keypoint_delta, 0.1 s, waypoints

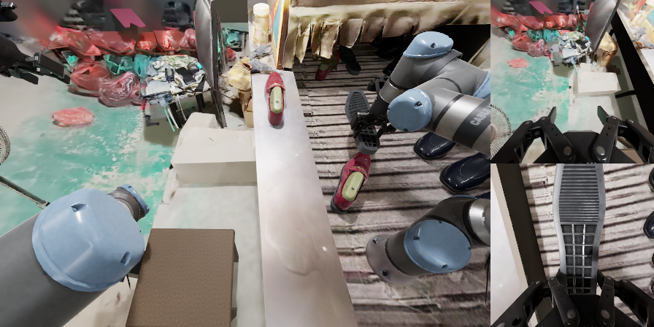R 405 558 475, 0 100 0, 99 0 -13, 71. L -534 338 502, 1 88 47, 100 0 -3, 87. Camera 752, -2 83 55, 100 2 0

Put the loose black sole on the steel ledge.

R420500420539500491461500509
